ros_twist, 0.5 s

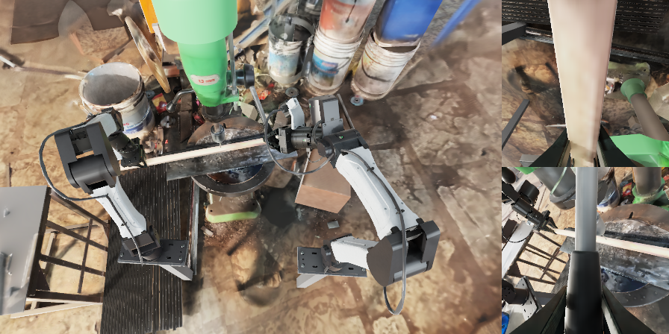R 280 -67 260, 34 77 -54, 62 -62 -49, 27. L 307 386 18, 3 -18 -98, 96 28 -3, 19. Camera -172 -37 901, 48 3 -88, 6 -100 0

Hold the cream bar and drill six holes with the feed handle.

right_twist: {linear: {x: -0.017, y: -0.003, z: 0.053}, angular: {x: 0.00, y: 0.23, z: -0.05}}
right_gripper: {position: 0.000}
left_twist: {linear: {x: 0.000, y: 0.000, z: 0.000}, angular: {x: 0.00, y: 0.00, z: 0.00}}
left_gripper: {position: 0.000}
